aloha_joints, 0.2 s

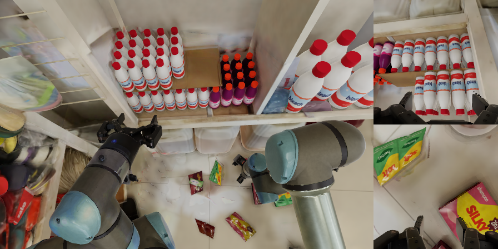R joints 111 -19 117 -188 -90 149, 364 -92 78, 0 0 -100, 80 -60 0, 51. L joints -61 -34 -152 -31 66 17, 375 307 731, 84 0 -54, -1 100 -1, 88. Camera 166 111 1253, 36 11 -93, 13 -99 -7
[-1.070, -0.591, -2.649, -0.538, 1.147, 0.290, 1.00, 1.942, -0.340, 2.042, -3.273, -1.566, 2.594, 0.58]

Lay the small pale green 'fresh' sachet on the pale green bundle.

[-1.070, -0.591, -2.649, -0.538, 1.147, 0.290, 1.00, 2.180, -0.313, 1.817, -3.073, -1.570, 2.598, 0.58]
